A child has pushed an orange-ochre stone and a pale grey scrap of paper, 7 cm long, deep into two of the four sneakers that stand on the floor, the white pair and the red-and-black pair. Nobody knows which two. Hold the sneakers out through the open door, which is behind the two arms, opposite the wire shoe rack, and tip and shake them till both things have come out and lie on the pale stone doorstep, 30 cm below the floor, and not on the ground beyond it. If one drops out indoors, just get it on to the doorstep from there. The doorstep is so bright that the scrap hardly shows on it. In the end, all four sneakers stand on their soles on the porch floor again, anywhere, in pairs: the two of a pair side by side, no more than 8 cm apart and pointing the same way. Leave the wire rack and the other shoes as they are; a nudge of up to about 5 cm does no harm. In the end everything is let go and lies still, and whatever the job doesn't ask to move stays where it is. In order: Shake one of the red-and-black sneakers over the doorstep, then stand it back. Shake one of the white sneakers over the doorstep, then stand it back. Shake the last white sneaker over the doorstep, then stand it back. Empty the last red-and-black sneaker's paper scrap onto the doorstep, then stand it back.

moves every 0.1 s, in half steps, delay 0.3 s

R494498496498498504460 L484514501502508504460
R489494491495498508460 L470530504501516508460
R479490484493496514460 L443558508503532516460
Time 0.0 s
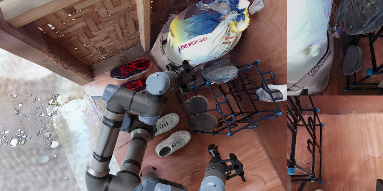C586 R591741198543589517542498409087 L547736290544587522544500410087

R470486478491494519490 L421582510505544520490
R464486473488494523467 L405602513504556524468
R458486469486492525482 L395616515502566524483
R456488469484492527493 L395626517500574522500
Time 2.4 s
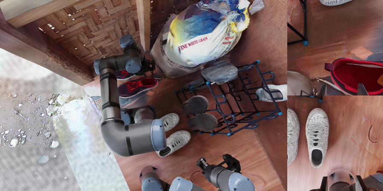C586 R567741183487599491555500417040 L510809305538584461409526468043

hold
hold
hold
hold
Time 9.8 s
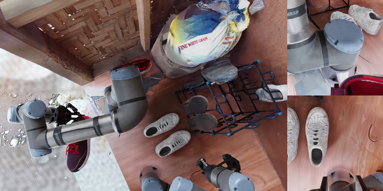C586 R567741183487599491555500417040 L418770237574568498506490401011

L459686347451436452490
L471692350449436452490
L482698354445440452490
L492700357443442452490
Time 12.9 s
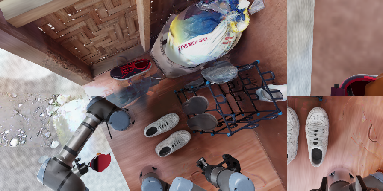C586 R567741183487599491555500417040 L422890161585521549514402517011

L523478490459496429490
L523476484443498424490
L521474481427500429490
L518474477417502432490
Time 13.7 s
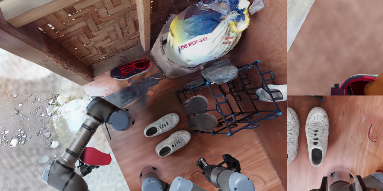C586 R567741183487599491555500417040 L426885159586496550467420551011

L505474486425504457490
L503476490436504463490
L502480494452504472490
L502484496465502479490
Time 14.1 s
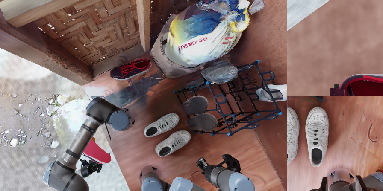C586 R567741183487599491555500417040 L428882156586495550453453575011

L502490498479502486490
L500494500489500491490
L500496500494500496490
hold
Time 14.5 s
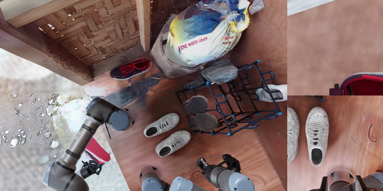C586 R567741183487599491555500417040 L428880156586495550450474583011

hold
hold
hold
L489482507509500511490
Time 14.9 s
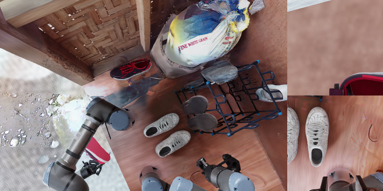C586 R567741183487599491555500417040 L428880156586495550450477584011

L477464514519502521490
L458430529535506543490
L439402544548508562490
L426376557559514578490
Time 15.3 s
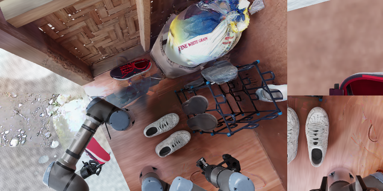C586 R567741183487599491555500417040 L427878156586495550450475583011

L417358568568518589490
L414348580571524595490
L411342588573530599490
L415338596573536601490
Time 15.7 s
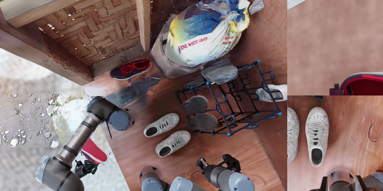C586 R567741183487599491555500417040 L420866161587508548463447577011

L418336602571542601490
L424332611569548601490
L429330617567552599490
L437326628565558597490
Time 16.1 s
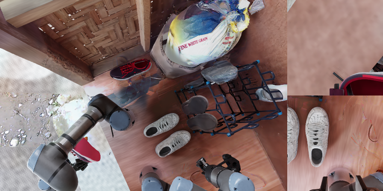C586 R567741183487599491555500417040 L409847171585531543500419558011

L444322638563564595490
L455320649562568589490
L465318656558572584490
L480318665555576578490
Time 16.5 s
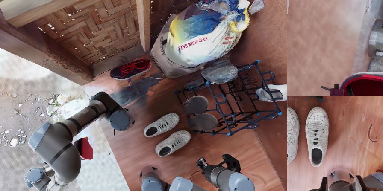C586 R567741183487599491555500417040 L400826185576553538545416529011

L492320670549580572490
L510324675543584565490
L521328678540586561490
L539334679536588557490
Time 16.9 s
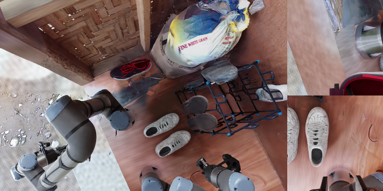C586 R567741183487599491555500417040 L396803204564570532575434492011

L551340682532590552490
L571348682529592548490
L585352681525594544490
L604362678521596542490
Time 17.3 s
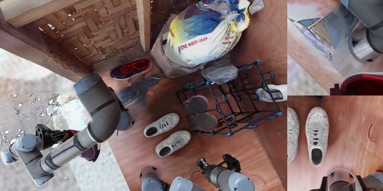C586 R567741183487599491555500417040 L398783225555581523579459455011

L618370673517598537490
L638384668516600535490
L653396663514602533490
L671414655516604529490
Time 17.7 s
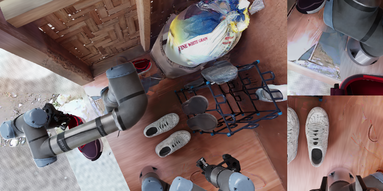C586 R567741183487599491555500417040 L409765248546588511561478424011

L684430648518606527490
L695456634521608520490
L702478625523608514490
L705510609524608504490
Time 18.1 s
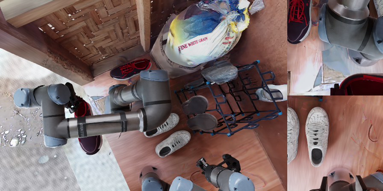C586 R567741183487599491555500417040 L427753268536593499526490404011

L703536599522606496490
L702568585519606485490
L701592577514606479490
L698616564508604474490
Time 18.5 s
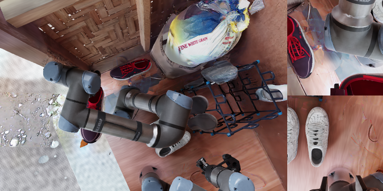C586 R567741183487599491555500417040 L451751283529595494482499402011

L697634554504600472490
L693652542500594470490
L690664532498588470490
L683674519496580472490
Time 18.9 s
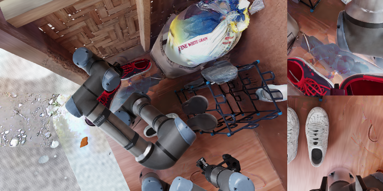C586 R567741183487599491555500417040 L475762293533593486442508419011

L678682509496572472490
L668690500496564474490
L661698491496556476490
L637692488497546480490
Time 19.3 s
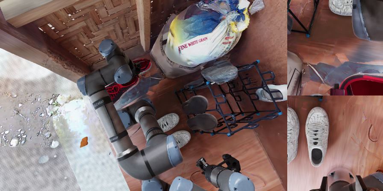C586 R567741183487599491555500417040 L497782297537589472419516444011

L615686484499536484490
L579660486499524488490
L551636490501514492490
L527606492500508496490
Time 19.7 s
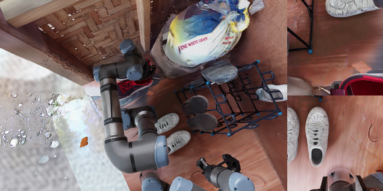C586 R567741183487599491555500417040 L515805297538585463410524463011

L514582495
L506554496
L502534496
L502518498
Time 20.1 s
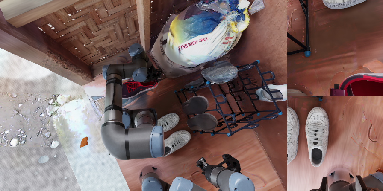C586 R567741183487599491555500417040 L521820296538583461409527468011

L500510498
L500506498
L500504498
hold
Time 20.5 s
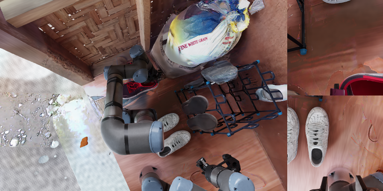C586 R567741183487599491555500417040 L521824296538583460409527469011

hold
hold
hold
hold
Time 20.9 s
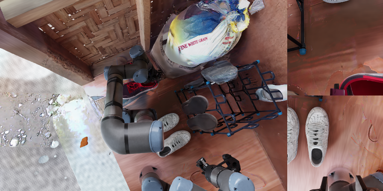C586 R567741183487599491555500417040 L521824295538583460409527469011

L500498502500500500532
L500498502500500500532
L500496502500500500532
L498496502500500500532
L491478511500500500525
L483460519500500500510
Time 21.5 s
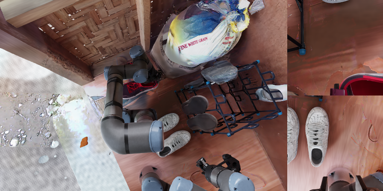C586 R567741183487599491555500417040 L521824295538583460409527469018

L467428536
L454400549
L438366556502496502500
L424340557502492502500
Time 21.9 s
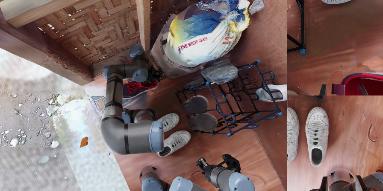C586 R567741183487599491555500417040 L520821297538583460409527469043

L412320546504484504500
L403308535506478506500
L396302519509472511500
L391302506511466513500
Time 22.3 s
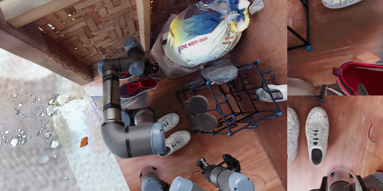C586 R567741183487599491555500417040 L512805303538584461409526467043

L382306492513460517500
L377310481515454517500
R494506502 L366322466517448521500
R488510505 L357332456516444523500
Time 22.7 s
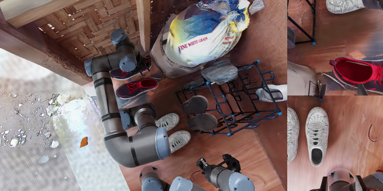C586 R567741183487599491555500417040 L500782306539587469413524457043

R471524510 L344354441514438527500
R457534517500500502500 L333370430512434529500
R442550526498498504500 L325398421506430529500
R432562531 L320420415504428528500
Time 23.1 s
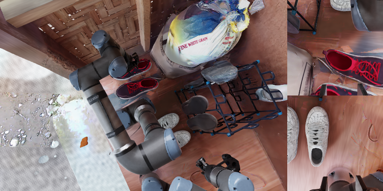C586 R566742183487599490555499417040 L483761303536592483422520441043

R423574541496498506500 L314448408498426524500
R416584548496500506500 L310468404495426520500
R412596558496500506500 L307490400491428513500
R409604566494500506500 L305508398489430509500
